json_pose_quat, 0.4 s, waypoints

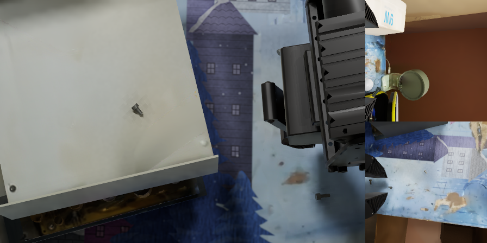R 283 -101 56, 0 1 -100, 1 -100 -1, 23. L 471 223 213, 95 -16 -28, -17 -99 0, 94. Camera 152 -18 854, 18 3 -98, -8 -100 -4
{"right": {"position": [0.283, -0.101, 0.056], "rotation": [0.005, -1.000, -0.005, -0.001], "gripper": 0.023}, "left": {"position": [0.471, 0.223, 0.213], "rotation": [0.052, 0.796, -0.066, 0.599], "gripper": 0.094}}

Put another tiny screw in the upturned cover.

{"right": {"position": [0.283, -0.104, 0.053], "rotation": [0.004, -1.000, -0.004, -0.002], "gripper": 0.024}}
